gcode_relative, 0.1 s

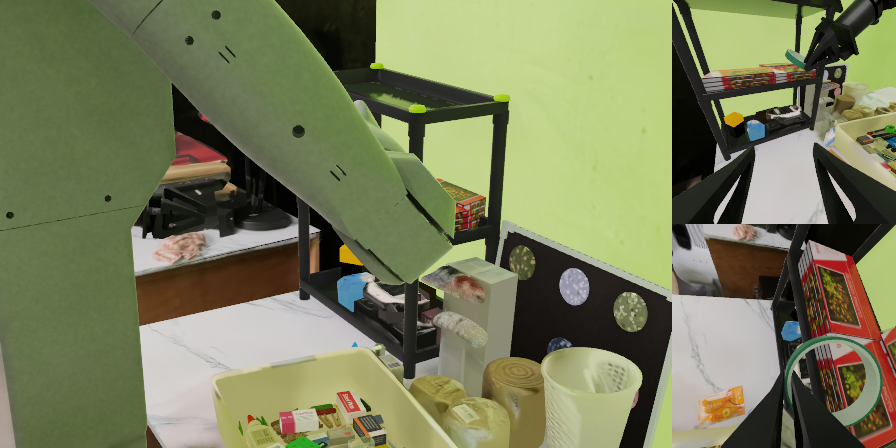R 517 161 307, 35 62 -71, 94 -19 30, 8. L 339 324 261, 88 -46 -10, -47 -88 0, 58. Camera -230 -984 743, 51 79 -34, 84 -55 0

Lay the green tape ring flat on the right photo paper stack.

T1 G91 G1 X0.6 Y1.2 Z0.9 A0.0 B0.0 C0.0 S0.0
T2 G91 G1 X0.0 Y0.0 Z0.0 A0.0 B0.0 C0.0 S57.6
